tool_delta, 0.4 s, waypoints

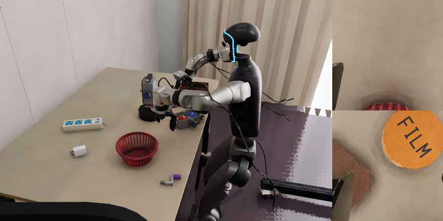R 78 695 1370, -37 89 -26, -67 -6 74, 65. L -5 659 988, 10 98 20, 70 7 -71, 81. Camera 756, 0 51 86, 100 0 0

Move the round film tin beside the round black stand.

R507515504500501518501 L500500500500500500501
